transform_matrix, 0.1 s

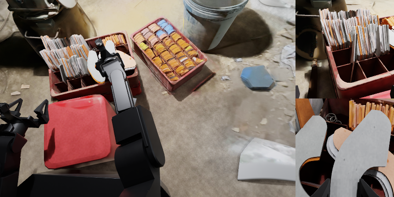R 669 -20 305, 63 37 -68, 51 -86 0, 31. L 451 227 363, 95 -1 -32, -2 -100 0, 99. Camera 283 -233 931, 32 4 -95, 4 -100 -3
right matrix: 0.590 0.506 0.629 0.669 0.345 -0.862 0.371 -0.020 0.730 -0.002 -0.684 0.305; gripper: 0.031
left matrix: 0.318 -0.015 0.948 0.451 -0.005 -1.000 -0.014 0.227 0.948 0.000 -0.318 0.363; gripper: 0.099

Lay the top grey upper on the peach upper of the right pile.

right matrix: 0.614 0.483 0.625 0.678 0.328 -0.876 0.354 -0.048 0.718 -0.012 -0.696 0.294; gripper: 0.026
